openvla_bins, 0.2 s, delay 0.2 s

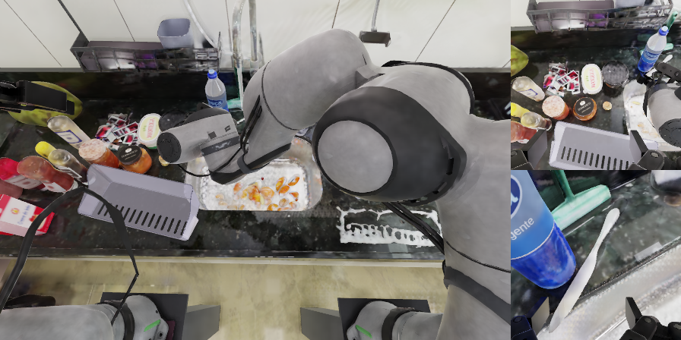R -111 -126 849, 23 -22 95, 86 49 -10, 84. L -355 -106 403, 2 -4 100, 100 5 -1, 88. Camera 863, -1 -47 -88

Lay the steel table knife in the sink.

128 128 131 129 128 129 244 128 128 128 128 128 128 255
